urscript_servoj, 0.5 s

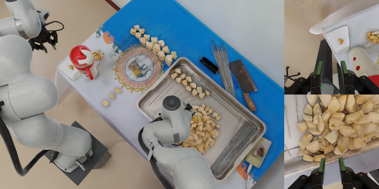R joints 21 7 20 -138 -11 136 66, 356 -17 94, -5 -15 -99, -26 -95 16, 33. L joints 24 -1 32 -129 -1 118 -5, 268 690 197, -8 -16 -98, 89 -46 0, 41. Camera 133 -17 1363, 20 17 -97, 64 -77 0
servoj([0.3669, 0.1257, 0.3440, -2.4027, -0.1910, 2.3751, 1.1597]) # right
rq_move(162) # right
servoj([0.4185, -0.0213, 0.5544, -2.2533, -0.0097, 2.0625, -0.0792]) # left
rq_move(141) # left

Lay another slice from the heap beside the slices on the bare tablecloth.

servoj([0.3345, 0.0893, 0.3235, -2.4791, -0.1644, 2.4442, 1.0969]) # right
rq_move(163) # right
rq_move(140) # left
